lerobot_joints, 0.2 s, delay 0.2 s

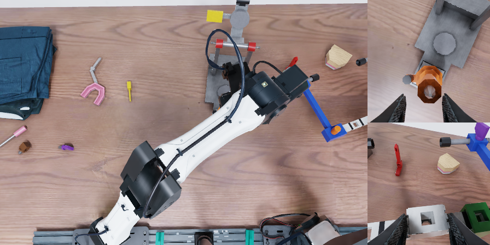R joints -55 70 49 -31 -52 -51, 272 -413 210, 87 13 -48, 20 -97 10, 36. L joints -55 124 121 -78 -28 -69, 329 -66 179, 47 17 -87, 30 -95 -3, 31. Camera 22 55 891, 33 0 -94, -1 -100 0
{"right_j1.pos": -55.5, "right_j2.pos": 70.0, "right_j3.pos": 49.2, "right_j4.pos": -31.3, "right_j5.pos": -52.3, "right_j6.pos": -51.5, "right_grip.pos": 39, "left_j1.pos": -55.4, "left_j2.pos": 123.6, "left_j3.pos": 120.9, "left_j4.pos": -78.2, "left_j5.pos": -28.1, "left_j6.pos": -68.7, "left_grip.pos": 34}

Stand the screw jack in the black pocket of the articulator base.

{"right_j1.pos": -55.5, "right_j2.pos": 70.0, "right_j3.pos": 49.2, "right_j4.pos": -31.3, "right_j5.pos": -52.3, "right_j6.pos": -51.5, "right_grip.pos": 0, "left_j1.pos": -45.0, "left_j2.pos": 118.2, "left_j3.pos": 119.1, "left_j4.pos": -70.8, "left_j5.pos": -8.7, "left_j6.pos": -47.7, "left_grip.pos": 35}
